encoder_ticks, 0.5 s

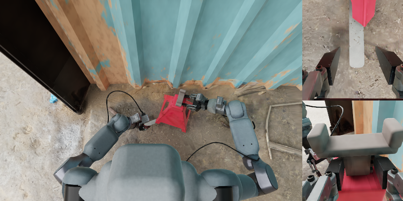R joints -58 46 12 78 28 7 -65, 444 -159 289, 28 90 -34, 95 -31 -3, 39. L joints 56 -65 13 -79 8 28 36, 365 17 44, 20 -50 -85, -92 -38 1, 51. Camera 46 -10 1537, 30 1 -95, 1 -100 0
1393,2577,2187,2938,2364,2128,1314,39,2681,1308,2190,1144,2135,2368,2453,51

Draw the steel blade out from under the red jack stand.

1396,2580,2195,2947,2373,2133,1313,0,2679,1302,2192,1162,2136,2356,2449,51
